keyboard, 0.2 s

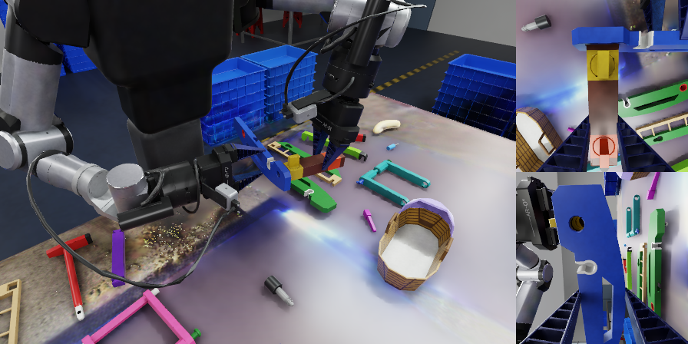R 8 409 580, 92 1 39, -1 100 0, 56. L 132 383 543, -24 97 -10, -40 0 92, 32. Camera 550, 0 60 80, 100 0 0

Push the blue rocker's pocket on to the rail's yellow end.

R> d2 w1 x41 L> d1 x32
